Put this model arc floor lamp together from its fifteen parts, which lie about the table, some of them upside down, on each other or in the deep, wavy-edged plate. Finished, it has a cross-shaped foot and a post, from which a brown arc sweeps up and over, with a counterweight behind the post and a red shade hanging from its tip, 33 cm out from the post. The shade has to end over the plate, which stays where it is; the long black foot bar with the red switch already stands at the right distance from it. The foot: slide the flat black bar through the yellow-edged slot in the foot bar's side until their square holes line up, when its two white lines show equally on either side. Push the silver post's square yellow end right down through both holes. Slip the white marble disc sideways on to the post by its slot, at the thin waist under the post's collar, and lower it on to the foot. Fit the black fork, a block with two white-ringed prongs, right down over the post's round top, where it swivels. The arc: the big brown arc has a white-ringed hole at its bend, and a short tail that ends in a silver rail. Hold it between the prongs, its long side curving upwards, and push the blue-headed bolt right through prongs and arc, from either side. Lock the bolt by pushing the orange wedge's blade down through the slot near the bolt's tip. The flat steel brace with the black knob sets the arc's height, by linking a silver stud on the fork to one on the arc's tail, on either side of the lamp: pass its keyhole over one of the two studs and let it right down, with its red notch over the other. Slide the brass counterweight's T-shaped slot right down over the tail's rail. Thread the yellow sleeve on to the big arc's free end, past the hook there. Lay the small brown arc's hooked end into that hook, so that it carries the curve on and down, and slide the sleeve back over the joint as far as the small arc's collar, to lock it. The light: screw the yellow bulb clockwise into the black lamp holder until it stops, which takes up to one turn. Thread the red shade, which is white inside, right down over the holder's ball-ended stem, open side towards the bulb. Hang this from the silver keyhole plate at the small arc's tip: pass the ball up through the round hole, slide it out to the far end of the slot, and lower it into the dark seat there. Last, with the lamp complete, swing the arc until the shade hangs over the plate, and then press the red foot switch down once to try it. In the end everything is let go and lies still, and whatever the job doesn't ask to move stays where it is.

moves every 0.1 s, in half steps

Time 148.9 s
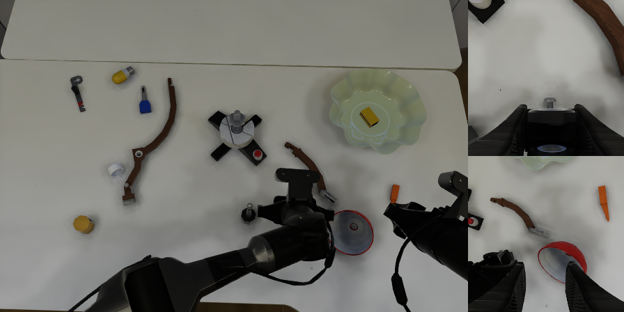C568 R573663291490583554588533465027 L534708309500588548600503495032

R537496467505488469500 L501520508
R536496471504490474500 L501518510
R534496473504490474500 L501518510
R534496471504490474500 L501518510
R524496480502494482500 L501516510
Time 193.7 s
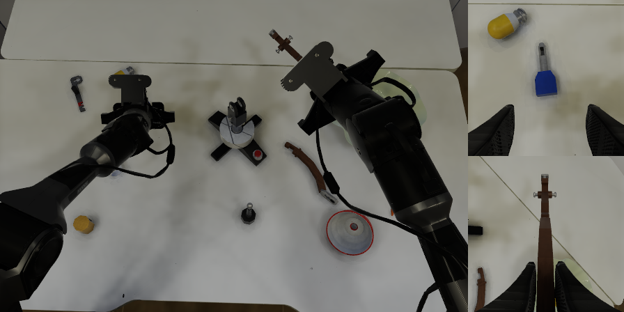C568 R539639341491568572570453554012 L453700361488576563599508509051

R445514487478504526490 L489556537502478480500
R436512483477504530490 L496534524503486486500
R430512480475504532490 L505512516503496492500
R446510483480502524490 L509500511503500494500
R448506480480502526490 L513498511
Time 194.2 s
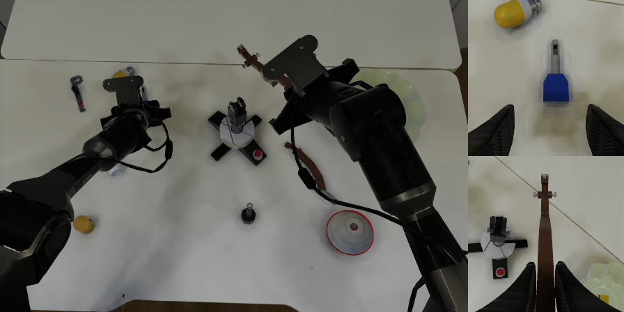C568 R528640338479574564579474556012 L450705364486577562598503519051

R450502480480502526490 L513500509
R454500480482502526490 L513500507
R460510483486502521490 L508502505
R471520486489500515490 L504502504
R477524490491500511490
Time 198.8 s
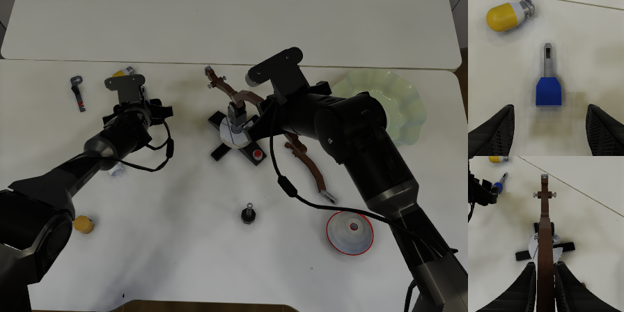C568 R517647334465576555584500554012 L452705365488577563598501517051

R504508500
R504510498
R502510498
R502514498
R504514498
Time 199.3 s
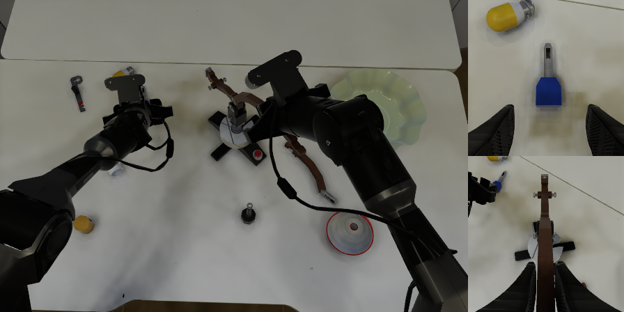C568 R517649334465576555584500554012 L452705365488577563598501517051

R504510498
R504510496
R504512496
R504510496
R502508498
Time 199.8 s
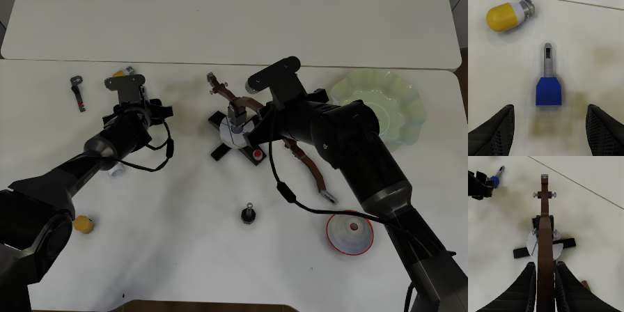C568 R517653334466577554584500554012 L452705365488577563598501517051

R502506496
R502504496
R502500496
R502494496
R502494496
R504494496
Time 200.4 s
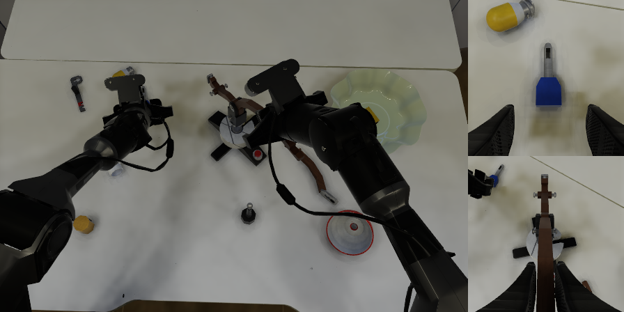C568 R517654334466577554585500553012 L452705365488577563598501517051

R502492496
R502494496
R502494498
hold
hold
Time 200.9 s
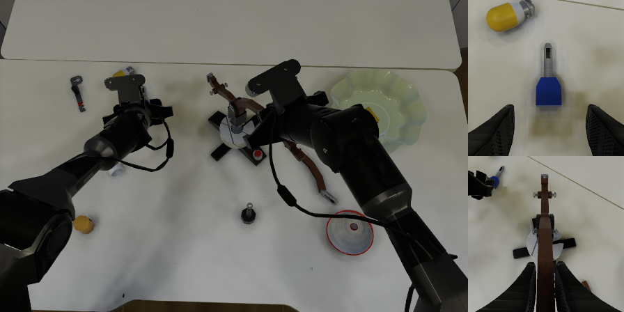C568 R517653334465576555584500554012 L452705365488577563598501517051

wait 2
L499516512
L496528522
L498526520
L496524520
L496518520
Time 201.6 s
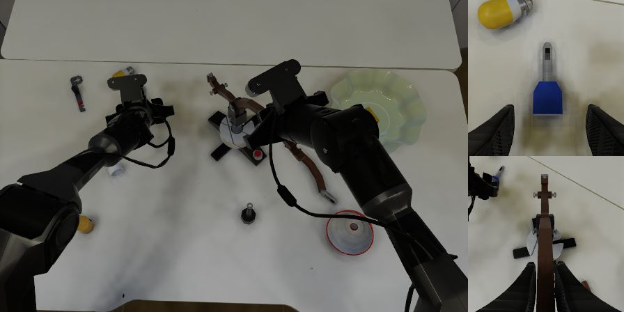C568 R517653334465576555584500554012 L452710368488577563598500518051

L498516520
L495514516
L497512514
L497510514
L497510514
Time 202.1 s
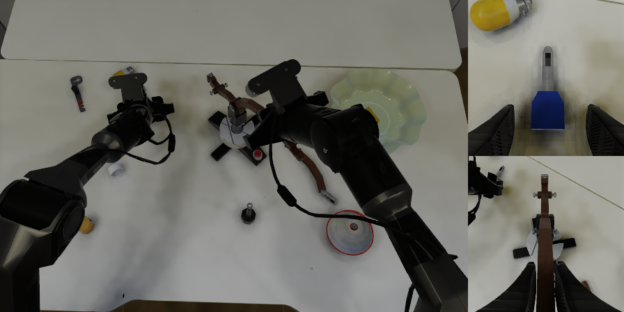C568 R517653334465576555584500554012 L451713371488577563598500519051

L499512514
L499508510
L499504506
hold
hold
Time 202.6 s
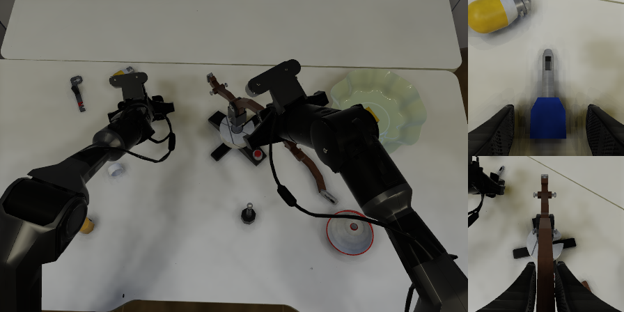C568 R517653334465576555584500554012 L451715372488577563598500518051

hold
hold
L500500500500502502460
L500500500500500500460
L500500500500500500463
L500500500500500500476
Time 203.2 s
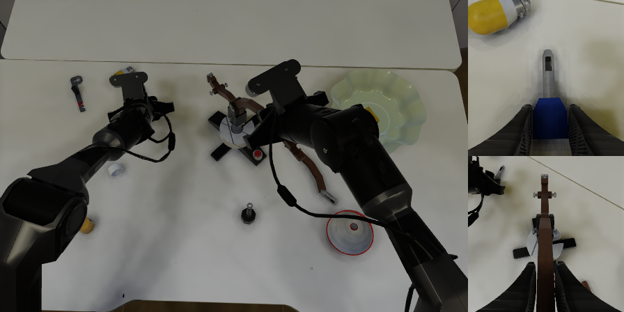C568 R517653334465576555584500554012 L451715373488577563598500518025

L500500500500500500476
L500500500500500500476
L500490500
L500480500
L500458500
L498438498
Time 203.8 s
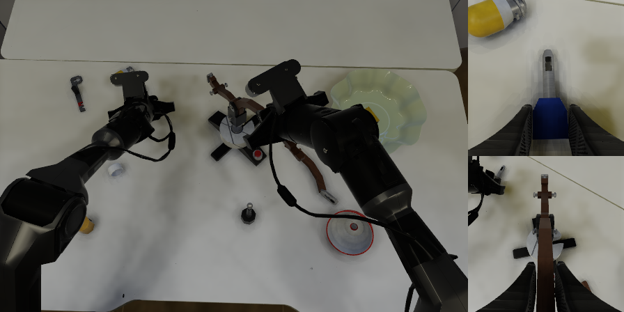C568 R517653334465576555584500554012 L451713373490577563599500516025

L496444500
L496462498
L496482496
L494490497
L494490497
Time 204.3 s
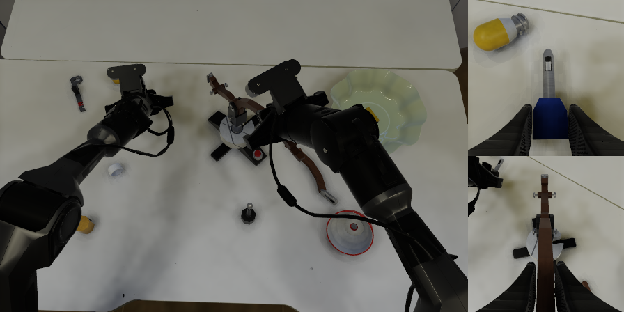C568 R517653334465576555584500554012 L451708373490577563599500516025

L496490496
L496490498
L498494498
hold
hold
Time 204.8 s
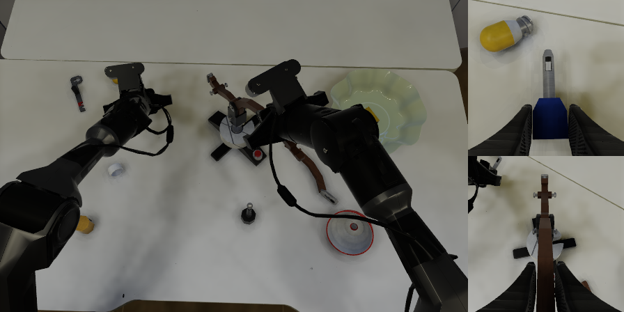C568 R517653334465576555584500554012 L451707373488577563598500518025

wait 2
L521464484500516500490
L539428468498530500490
L547410460496542502490
L550412455496548504490
L546432450495550508490
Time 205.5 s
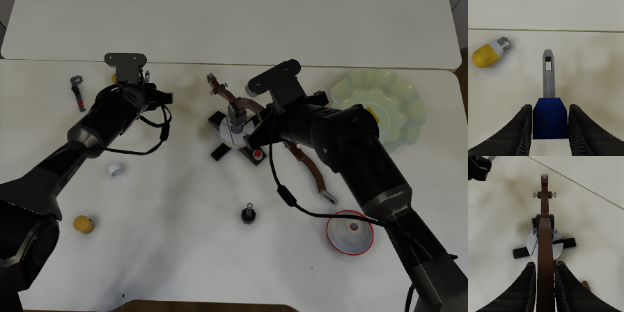C568 R517653334465576555584500554012 L456692368500577564600501500025

L540446448493550511490
L542460448491550511490
L544468448491550509490
L547474446492552505490
L551480445492552503490
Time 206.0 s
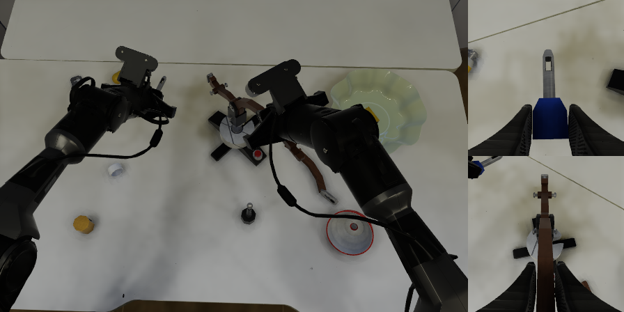C568 R517653334465576555584500554012 L463681359516580557594505466025

L555482445494552501490
L557484445496552498490
L561484443498552496490
L565484440499552494490
L565486442501548494490
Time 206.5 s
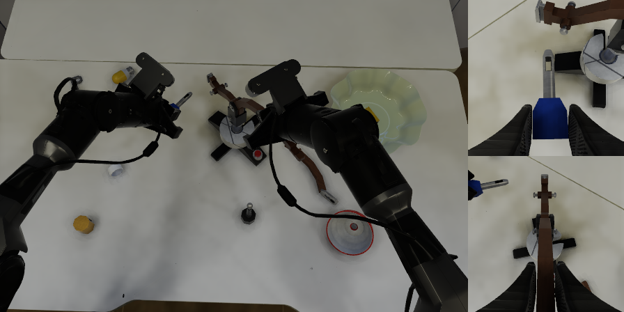C568 R517653334465576555584500554012 L474676348536581546576503435025

L560488449501542492490
L549490458501534494490
L542500472501526494490
L539506485502518496490
L536512493500514496490
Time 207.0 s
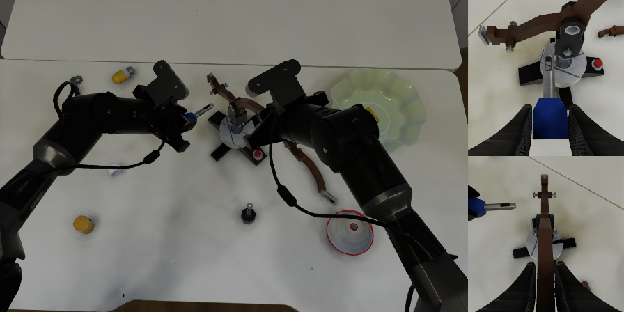C568 R517653334465576555584500554012 L483673341550578538559502419025

L532516495498510498490
L530516497498508498490
L528516500500506498490
L528514500500506498490
L528514502500506496490
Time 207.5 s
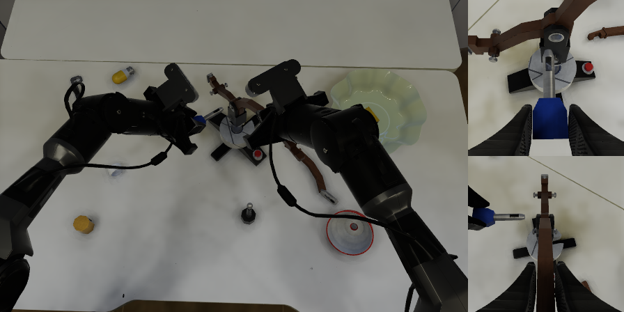C568 R517653334465576555584500554012 L487675340553577536555501417025

L522512502
L516510503
L512508503
L510508503
L508508503
L508510503
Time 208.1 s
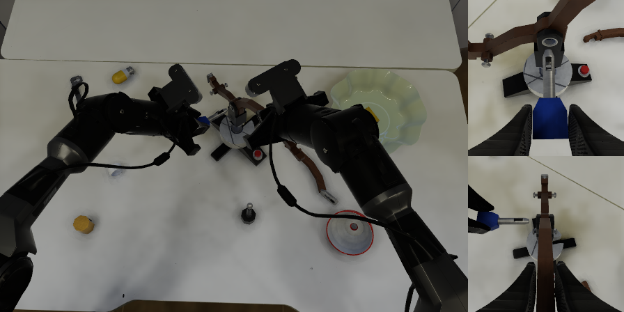C568 R517653334465576555584500554012 L489675340554577534554500416025

L506508503
L504504504
L502500504
hold
hold
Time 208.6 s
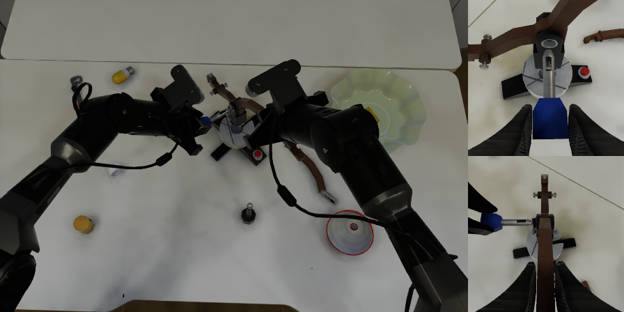C568 R517653334465576555584500554012 L490676340554577535554500416025

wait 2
L504500502502502500490
L506500501
L506500501
L504500500
hold
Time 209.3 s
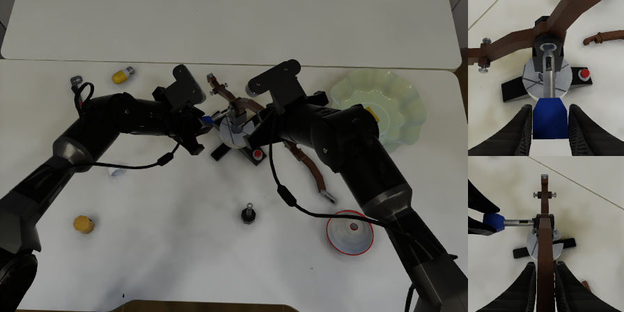C568 R517653334465576555584500554012 L491676341555576535553501415025

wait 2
L504500502
L506500503
L506500505
L506502503
L506502503
L506502503
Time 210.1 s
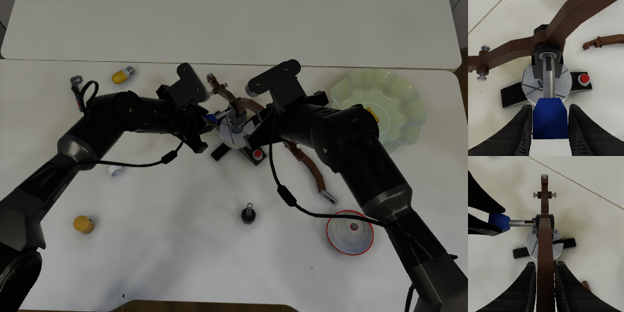C568 R517653334465576555584500554012 L493676342555576535553501415025

L506502505
L506500503
L506500503
L506500503
hold
